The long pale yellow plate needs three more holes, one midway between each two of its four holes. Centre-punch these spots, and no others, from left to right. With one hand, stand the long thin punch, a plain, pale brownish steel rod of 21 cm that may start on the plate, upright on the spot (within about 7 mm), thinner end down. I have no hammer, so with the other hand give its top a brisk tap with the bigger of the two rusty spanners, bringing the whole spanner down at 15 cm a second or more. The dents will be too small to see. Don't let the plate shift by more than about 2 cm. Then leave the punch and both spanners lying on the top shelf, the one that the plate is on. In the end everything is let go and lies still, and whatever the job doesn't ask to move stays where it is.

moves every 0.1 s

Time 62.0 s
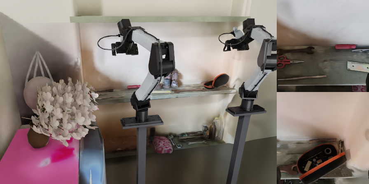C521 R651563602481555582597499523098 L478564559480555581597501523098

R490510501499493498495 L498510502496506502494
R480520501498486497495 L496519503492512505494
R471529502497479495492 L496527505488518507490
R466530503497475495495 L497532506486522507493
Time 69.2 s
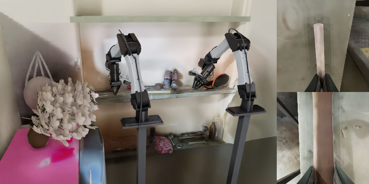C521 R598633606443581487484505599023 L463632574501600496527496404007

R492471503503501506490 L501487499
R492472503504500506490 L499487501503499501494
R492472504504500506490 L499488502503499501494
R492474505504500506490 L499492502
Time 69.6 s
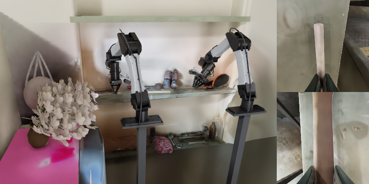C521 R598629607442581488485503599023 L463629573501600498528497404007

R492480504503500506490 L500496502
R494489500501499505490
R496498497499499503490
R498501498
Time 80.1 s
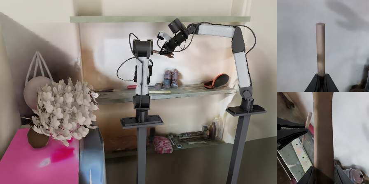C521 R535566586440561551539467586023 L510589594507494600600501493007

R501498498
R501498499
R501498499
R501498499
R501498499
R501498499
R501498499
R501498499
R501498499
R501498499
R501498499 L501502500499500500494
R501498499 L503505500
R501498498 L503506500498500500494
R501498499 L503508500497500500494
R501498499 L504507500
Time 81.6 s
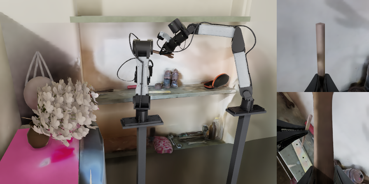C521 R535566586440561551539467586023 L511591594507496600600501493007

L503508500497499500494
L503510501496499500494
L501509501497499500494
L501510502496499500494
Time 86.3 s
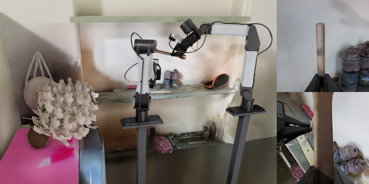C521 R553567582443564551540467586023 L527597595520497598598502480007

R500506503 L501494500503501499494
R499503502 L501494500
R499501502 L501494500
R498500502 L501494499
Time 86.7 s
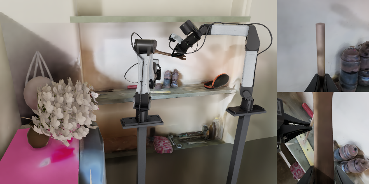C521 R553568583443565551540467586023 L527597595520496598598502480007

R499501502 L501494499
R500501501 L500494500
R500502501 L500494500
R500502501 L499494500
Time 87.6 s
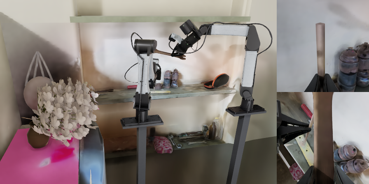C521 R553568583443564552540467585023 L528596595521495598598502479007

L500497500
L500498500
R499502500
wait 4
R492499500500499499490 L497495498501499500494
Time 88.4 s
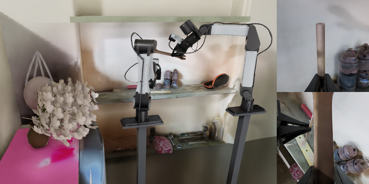C521 R553568583443564552540467585023 L527596595521494598598502479007

R485496500 L495492497502499500494
R478493500500498499490 L483489495503495500494
R479491499 L473491493503493500494
R486492496500498499490 L473497494501493500494
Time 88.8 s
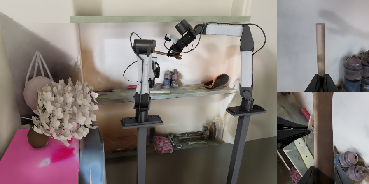C521 R546568586443564552540467585023 L523592594517490598598502483007

R489495494 L474503495499493501494
R491499493499497498490 L478505496498494501494
R491500494500497498490 L478506496498494501494
R492501494 L480507496498495501494
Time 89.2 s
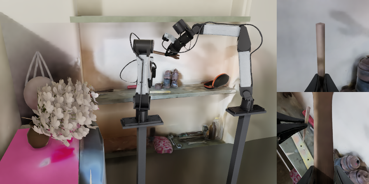C521 R543568586443565551539467586023 L516592594511490599599502489007

R493499494 L485507496498496501494
R492498494 L489507497498497501494
R492497494 L493508498497498501494
R491498494 L494508498497499501494
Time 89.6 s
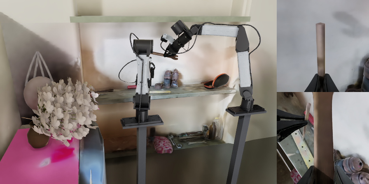C521 R541569585443565550538467586023 L513592594508491599600502492007

R491499495500497500490 L493510499497499501494
R490499495 L493511499496499501494
R492498495 L495511499496499501494
R493495495 L498511499496500501494
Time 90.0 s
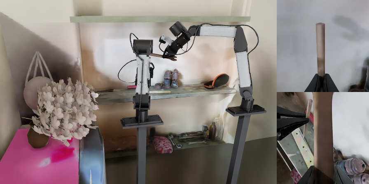C521 R539571585444566550538467586023 L512592594507491599600502493007

R495493494 L498511499496500501494
R495491494501497501490 L498511499496500501494
R495491494501497501490 L499511499496500501494
R495492494501497501490 L499511499496500501494
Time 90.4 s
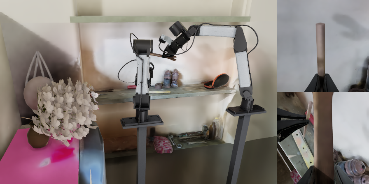C521 R539571585444566550538467586023 L512592594507491599600502494007

R497495494 L500510499497500501494
R499499496 L499508499
L500505499
hold
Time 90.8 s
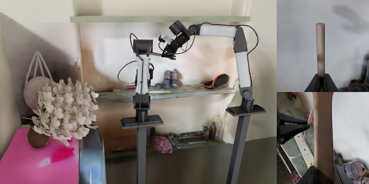C521 R538569584442565550536466587023 L511595594507494600600502493007

hold
hold
hold
hold
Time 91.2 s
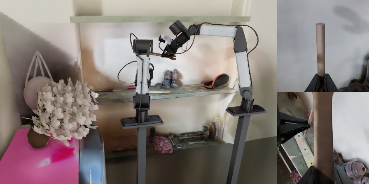C521 R538569584442565549536466587023 L511595594507494600600502493007

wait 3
R500499501 L500508501496500500494
R499498502 L500517501492500500494
R499509502498501495490 L500519501491500500494
R499521502496501489490 L500517501492500500494
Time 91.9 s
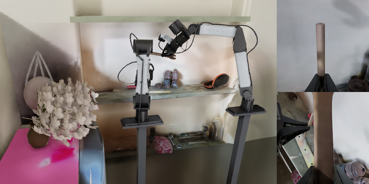C521 R537569584443566549535466587023 L511597594507497600600503493007

R501538501493501481490 L500515501493500500494
R505551500491501475490 L500515501493500500494
R510558498489501471490 L500515501493500500494
R514560497489501469490 L500515501493500500494
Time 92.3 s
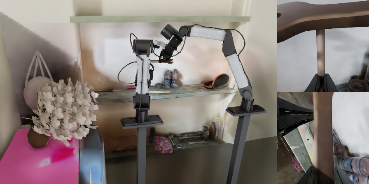C521 R534579585454577545530466589023 L511597594507497600600503493007

R516528496494501484490 L500515501493500500494
R523507495498501495490 L500515500493500500494
R529495494501501502490 L501500498500500500494
R530483494503502507490 L502485497506500500494
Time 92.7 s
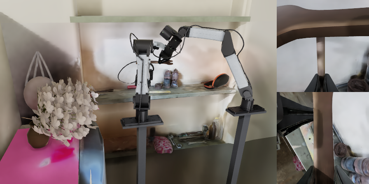C521 R535580584455578543529467590023 L512597594507497600600503493007

R526472497505502513490 L515483496507503499494
R519463500507502519490 L527481496507507499494
R517462503507503518490 L534483498507509498494
R517465504506503516490 L532484500506508498494
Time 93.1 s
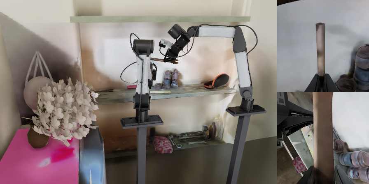C521 R542576582448572546532467589023 L519597593514497599599504486007

R517472506505504512490 L526485503506506498494
R516482506504504508490 L519485504506504498494
R517489505503504505490 L512487505506502498494
R517491504502504504490 L506488504505501498494
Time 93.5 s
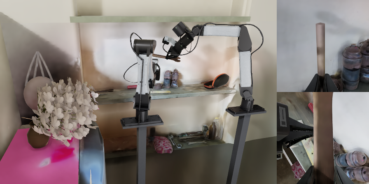C521 R545573582445569548534467588023 L526597594520497598598504480007

R518491504502504504490 L504489504505501498494
R518489505502504505490 L504490504505501498494
R518488505502504505490 L505490504504501498494
R517488504503504505490 L505491503504500498494
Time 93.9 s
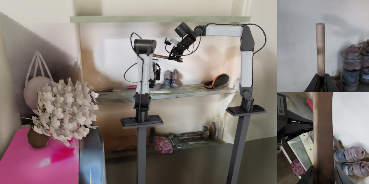C521 R548573583446569548535467587023 L526597594520497598598504480007

R516488504502504505490 L505492503503501498494
R513489503502503505490 L504492503503500498494
R510490504502503504490 L502492503504500498494
R508490504502503504490 L502492502504500498494
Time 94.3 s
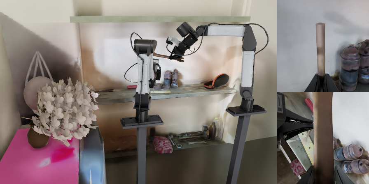C521 R550573583446568549536467587023 L527597594521497598598504479007

R507491503502503504490 L502492502504500498494
R507491503502503504490 L502492502503500498494
R507491503502503504490 L501492502503500498494
R506491503502503504490 L501493501503500498494
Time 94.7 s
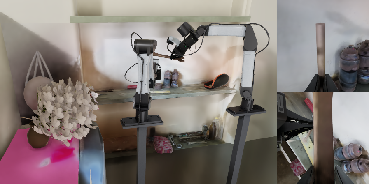C521 R551572583445567549537467587023 L527597595521497598598504479007

R504492504502503503490 L500492501503500498494
R502495503501502502490 L500493500503500498494
R501500502 L499493500
R500503501 L500493500
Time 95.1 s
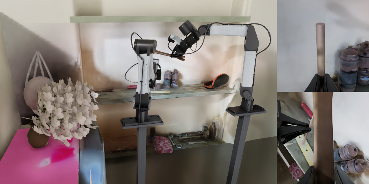C521 R552570584444565552540467585023 L528597595521496598598502479007

R500503500 L500493500
R500502499 L500494500
L500494500
L500496500
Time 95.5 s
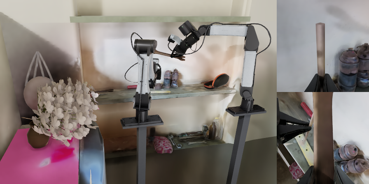C521 R552570584444565552540467585023 L528596595521495598598502479007

L500497500
hold
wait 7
R500501500 L500509501496500502494
R501500501 L500518501492500502494
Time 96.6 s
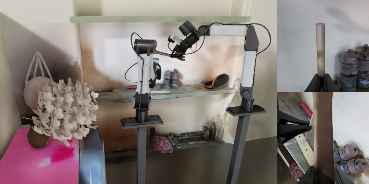C521 R552570584444565552540467585023 L528596595521495598598502479007

R501511501498500494490 L500520501491500503494
R502521502495500488490 L500520500491500503494
R502535502492500481490 L499517500493500502494
R501546502490500476490 L499517499493500502494
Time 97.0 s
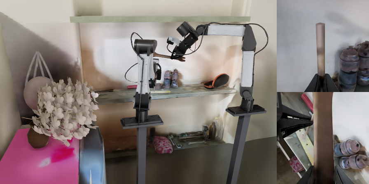C521 R552573584449570550538466586023 L528597595521497598598502479007

R503555501488499472490 L499516498493500502494
R507558498487499470490 L499517498493500502494
R509527497494499485490 L499517498493500502494
R515506495498499496490 L499517498493500502494
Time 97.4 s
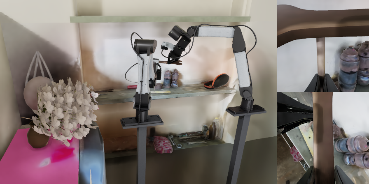C521 R548581585459579546533466588023 L528597596521497598598502479007

R521495494501500503490 L500501497500500501494
R522483495504500508490 L502487495506500499494
R518473498506501513490 L513484495507503498494
R511463502508501518490 L525482496507507498494
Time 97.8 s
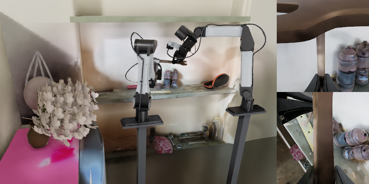C521 R556579583455576547535466587023 L530597595523497597597502477007

R511465504508502517490 L531484498506508498494
R512472505506503513490 L529485502506508498494
R513481505504503509490 L525487504506506499494
R509489505503503505490 L518492505504505499494
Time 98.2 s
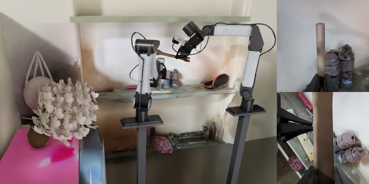C521 R560572583447568552541467585023 L539595595530496595595502470007

R510494505502503503490 L512495503503503499494
R510495504502503503490 L508494503503502499494
R511495504502503503490 L506494503504501499494
R510493504502503503490 L506495504503501499494
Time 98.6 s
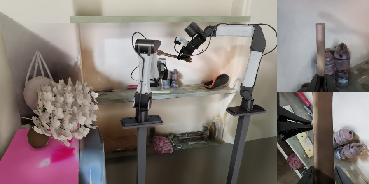C521 R563572583449568553542467584023 L541596595532497595595502468007

R509492504502502503490 L505494504503501499494
R509493504502502503490 L505493504504501499494
R510494503502502503490 L505494504504501499494
R506494503502502503490 L504494503504501499494
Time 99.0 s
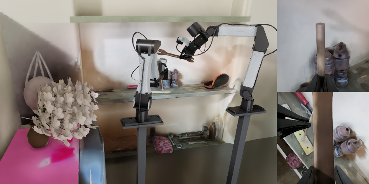C521 R567572584449567554544467584023 L542597596533497594595502467007

R502493503502502503490 L503493502504501499494
R500493504502501503490 L503493501504501499494
R499494503501501502490 L503494501504501499494
R499494503501501502490 L502493501504501499494
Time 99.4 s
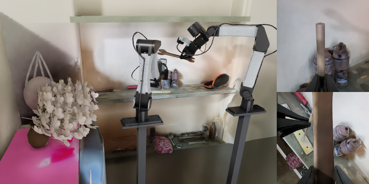C521 R567572584449567554544466583023 L542597596533497594594502467007

R499494503501501502490 L502494501503501499494
R499494503501501502490 L501494501
R499494503 L501494501
R499495502 L501494500
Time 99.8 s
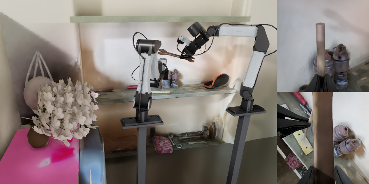C521 R567572584449567554545467583023 L542596596533496594594502467007

R499495501 L501495500
R499496501 L501497500
R499496500
R499496500
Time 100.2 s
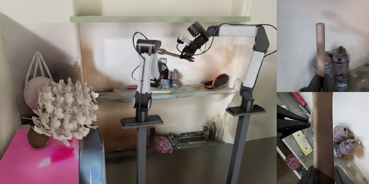C521 R567571584449566555545467583023 L542595597533494594594502467007

R500497500
R500497500
hold
hold
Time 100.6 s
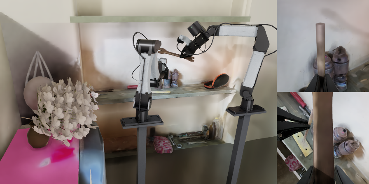C521 R567571585448566555545467583023 L542595597533494594594502467007

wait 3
R501500499 L500509500497500501494
R502499499 L500518500493500503494
R504510498498500495490 L500520500492500503494
R505521497495500489490 L500522500491500504494
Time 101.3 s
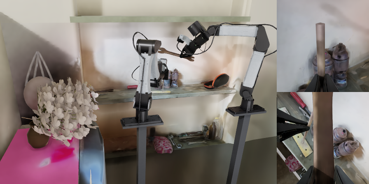C521 R567570584448566555545467583023 L543597597533497594594502467007

R505536497491500481490 L500518500493500503494
R504551497488500475490 L500517500493500503494
R504566498485500470490 L499517499493500503494
R509576495483500466490 L499517499493500503494
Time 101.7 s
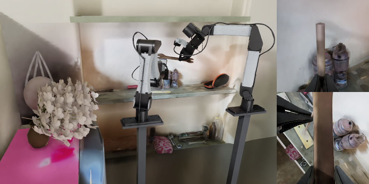C521 R565578585459576550540466585023 L543597597533497594594502467007

R511545494490500480490 L499517499493500502494
R512514493497500494490 L499517498493500502494
R517506491498500498490 L499517498493500502494
R515486492502500505490 L498500496500499500494
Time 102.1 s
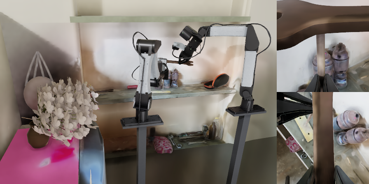C521 R566580585462579549539466585023 L543597597533498594594502467007

R510467495506500512490 L497483495506499498494
R505475497505500510490 L497483495506499498494
R502490498503500505490 L497484495506499498494
R500508499 L498484496506499498494
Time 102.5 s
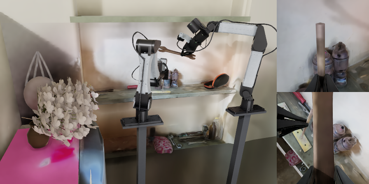C521 R568568584452569554544466583023 L543597596533498594594502467007

R500520499498499495490 L498484497507499498494
R500521499497499495490 L498484497507499498494
R500521499497499495490 L498484497507499497494
R500518499497499495490 L498484497507499497494
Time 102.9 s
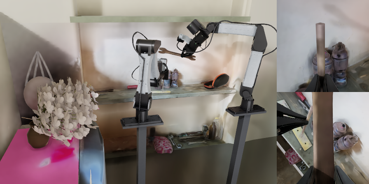C521 R568570584453570553544466583023 L543596596534497594594503467007

R499513499498499497490 L498485498506500498494
R498510499498499497490 L498487499505500498494
R499507499 L499491500503500499494
R498504499 L499496500
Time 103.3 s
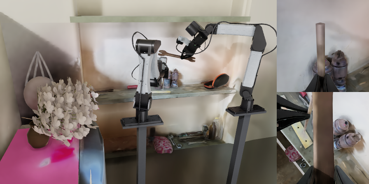C521 R568573584455572552543466584023 L543593595534492594594503467007

hold
hold
R501498499 L501502500
R501498499
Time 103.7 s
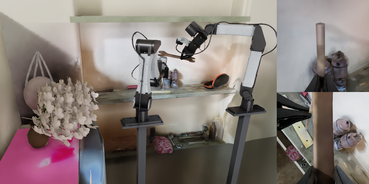C521 R568573584455573552542466584023 L543592595534492594594503467007

R501498500
R501498500 L499502501
R501498500 L500502501
R500497500
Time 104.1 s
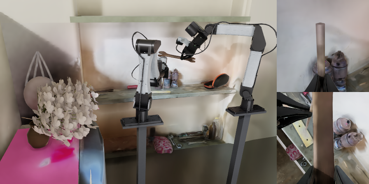C521 R568574584455573551542466584023 L543592595534492594594503467007

R500497500
R500497501
R500497501
R500498500
